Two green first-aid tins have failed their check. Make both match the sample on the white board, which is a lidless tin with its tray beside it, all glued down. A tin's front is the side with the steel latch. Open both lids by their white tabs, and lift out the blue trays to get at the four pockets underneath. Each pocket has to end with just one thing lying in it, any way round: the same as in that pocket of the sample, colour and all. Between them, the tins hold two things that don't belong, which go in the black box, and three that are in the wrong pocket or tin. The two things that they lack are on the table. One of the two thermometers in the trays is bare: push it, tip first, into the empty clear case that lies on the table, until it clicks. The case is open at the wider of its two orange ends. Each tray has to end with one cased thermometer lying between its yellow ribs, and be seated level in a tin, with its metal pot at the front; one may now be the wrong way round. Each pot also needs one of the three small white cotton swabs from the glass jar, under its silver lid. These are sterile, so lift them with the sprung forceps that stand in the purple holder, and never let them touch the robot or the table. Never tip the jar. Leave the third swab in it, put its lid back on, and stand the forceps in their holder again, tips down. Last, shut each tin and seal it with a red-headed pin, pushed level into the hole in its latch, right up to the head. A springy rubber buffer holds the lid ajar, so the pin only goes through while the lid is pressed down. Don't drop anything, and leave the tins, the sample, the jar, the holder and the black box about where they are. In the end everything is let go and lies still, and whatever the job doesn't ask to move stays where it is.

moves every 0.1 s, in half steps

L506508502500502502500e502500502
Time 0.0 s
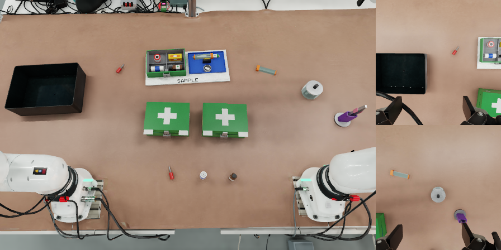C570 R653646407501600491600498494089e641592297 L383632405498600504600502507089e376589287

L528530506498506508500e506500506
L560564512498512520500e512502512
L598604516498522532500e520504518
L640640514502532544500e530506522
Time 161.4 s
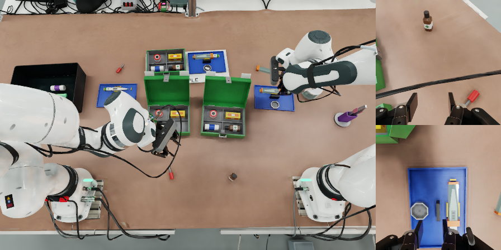C570 R607739379501600500509500600033e631592296 L490732304553580470450501413050e394591283

R508566516 L684536442476524468500
R500550510 L688538448476524468500
R496534510 L688538452474524468500
R494522512 L686540458474524468500
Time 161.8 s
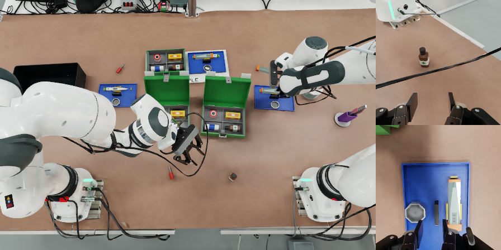C570 R609745379501600500509500600033e628594302 L514733294561565454439501421050e411598288

R494516512 L684542462472522470500
R494512514 L654552468478516478500
R494512512 L626560470484510484500
R494512512 L586558474490506492500
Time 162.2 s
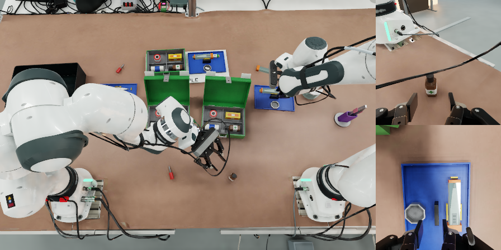C570 R608746379501600500509500600033e627594302 L534738289563553443432501426050e426609293

R494512512 L558548476494504496500
R496512512 L538536482494502498500
R496512512 L528526488
R498512512 L520520492
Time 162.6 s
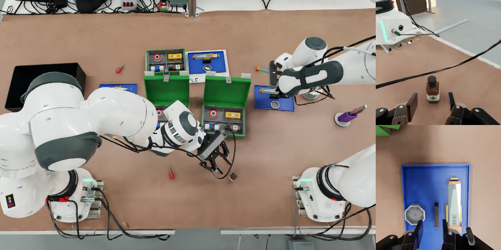C570 R608746379500600500509500600033e627594302 L539741287563552442431501427050e431614294

R500512512 L516520492
R500510512 L514520494
R500510512 L514520492
R500508512 L514520494
R500508512 L512520494
R500508510 L512520494
R500508510 L512520494
R500508510 L512520494
R500508510 L512520494
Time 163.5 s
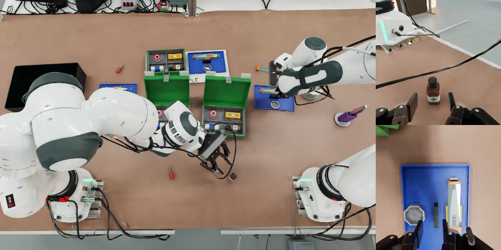C570 R608746379500600500509500600033e627595302 L540742287563551441432500427050e432614294

R500508510 L510520494
R500508510 L508516496
R502506508 L506508498
R500504504 L504500498
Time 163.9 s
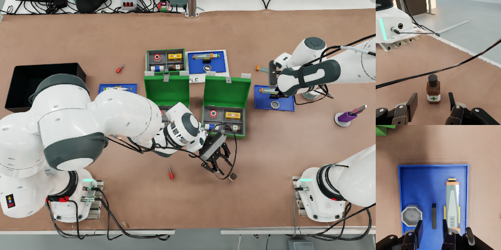C570 R608747380500600500509500600033e626595304 L541744286563550441431500427050e434617295

L502496498
L500496498
L500496498
L498496498
L498496498
L502500496
L506504492
L510510490
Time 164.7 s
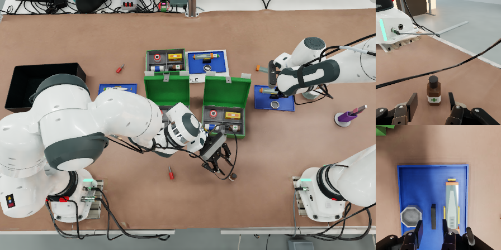C570 R608747380500600500509500600033e626595304 L541744286563550441432500427050e434617295

L512514490
L512516492
L512518492
L512518492
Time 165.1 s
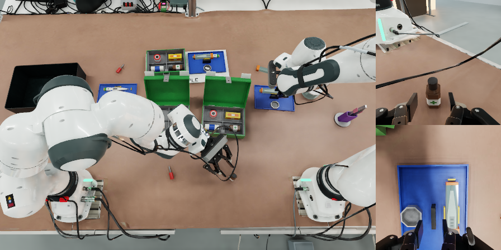C570 R608747380500600500509500600033e626595304 L543746285563549440431499427050e435618295

L512518492
L514520492
L512518494
L512518494
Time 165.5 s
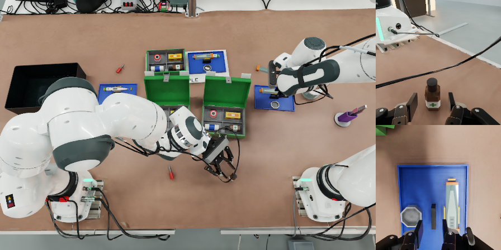C570 R608747380500600500509500600033e626595304 L544747283563549440431499427050e437620295

L512520494
L512520492
L512522492
L512520494
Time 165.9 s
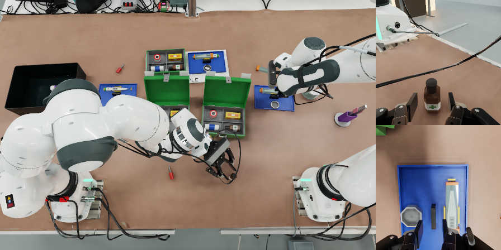C570 R608747380500600500509500600033e626595304 L546749282563549440431499427050e438622294

L512520494
L512520494
L512520494
L512520492
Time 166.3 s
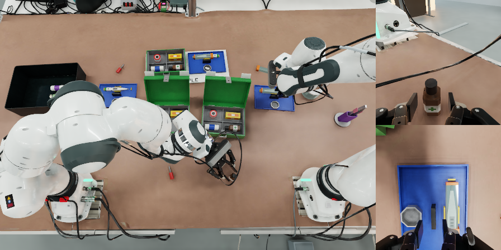C570 R608747380500600500509500600033e626595304 L547751281563549440431499427050e439623294

L512520494e512510482
L508516496e510508482
L506512500
L502508502
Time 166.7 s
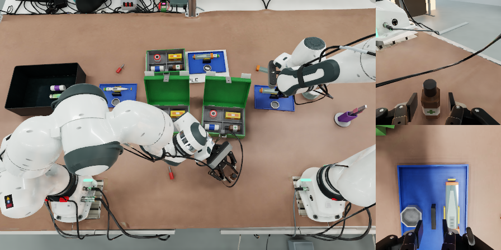C570 R608747380500600500509500600033e626595304 L548753279563549440431499427050e441625293

L500506506
L500504506
L500504506
L500504504
L500504504
L498506504504498502460
